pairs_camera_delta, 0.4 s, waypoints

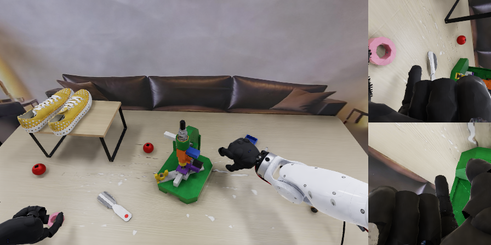R 155 139 737, -45 51 73, 28 86 -43, 30, tips -45 -126 196, -24 -160 196, -42 -128 96, -29 -131 86, -8 -124 83. L -420 280 601, -14 16 98, 97 -16 16, 60, tips -36 113 205, -22 184 193, -28 134 93, -16 135 89, 2 128 78. Camera 686, -1 -73 -69

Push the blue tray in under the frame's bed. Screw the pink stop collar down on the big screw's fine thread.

R: position x=+26 y=-11 z=+14 rotation rx=+3.1 ry=+3.6 rz=-16.8 grip=+3 thumb thumb_x=+0 thumb_y=+0 thumb_z=+0 index index_x=+0 index_y=+0 index_z=+0 ring ring_x=+0 ring_y=+0 ring_z=+0 | L: position x=+2 y=+1 z=+1 rotation rx=-0.1 ry=+0.2 rz=+0.0 grip=+3 thumb thumb_x=+0 thumb_y=+0 thumb_z=+0 index index_x=+0 index_y=+0 index_z=+0 middle middle_x=+0 middle_y=+0 middle_z=+0 ring ring_x=+0 ring_y=+0 ring_z=+0
